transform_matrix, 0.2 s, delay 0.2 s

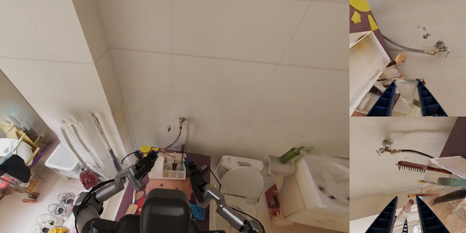R 489 -113 206, 88 40 -25, -24 -7 -97, 33. L 520 72 214, 81 -32 -49, 43 -24 87, 35. Camera -69 -50 1229, 68 2 -73, 6 -100 3
right matrix: 0.407 -0.243 0.880 0.489 -0.913 -0.075 0.402 -0.113 -0.032 -0.967 -0.252 0.206; gripper: 0.033
left matrix: 0.399 0.427 0.812 0.520 0.915 -0.244 -0.321 0.072 0.061 0.871 -0.488 0.214; gripper: 0.035

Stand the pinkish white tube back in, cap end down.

right matrix: 0.409 -0.241 0.880 0.489 -0.912 -0.075 0.403 -0.114 -0.032 -0.968 -0.251 0.207; gripper: 0.034
left matrix: 0.483 0.300 0.823 0.524 0.732 -0.654 -0.191 0.065 0.482 0.694 -0.535 0.254; gripper: 0.023
